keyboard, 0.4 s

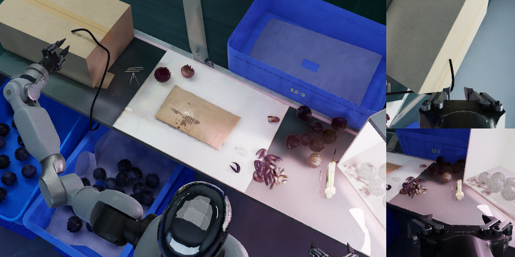R 447 1551 400, 15 58 80, 99 -3 -16, 102. L -473 1435 1105, 31 29 91, -30 -87 38, 30. Camera 1720, 0 89 46, 100 0 0

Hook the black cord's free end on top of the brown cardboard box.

esc
